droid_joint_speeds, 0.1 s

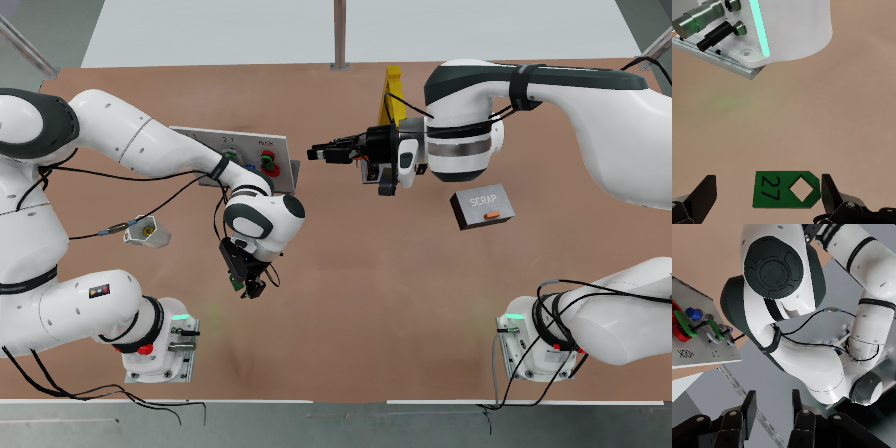R joints 31 -4 24 -129 121 144 88, 324 67 378, 6 97 -24, -73 20 65, 34. L joints 18 55 -68 -143 45 100 142, 106 323 16, -39 58 -72, 85 52 -5, 86. Camera -53 19 935, 36 1 -93, -1 -100 -1

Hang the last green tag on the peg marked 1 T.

[0.00, 0.00, 0.00, 0.00, 0.00, 0.00, 0.00, 0.61, 0.00, 0.00, 0.00, 0.00, 0.00, 0.00, 0.00, 0.02]
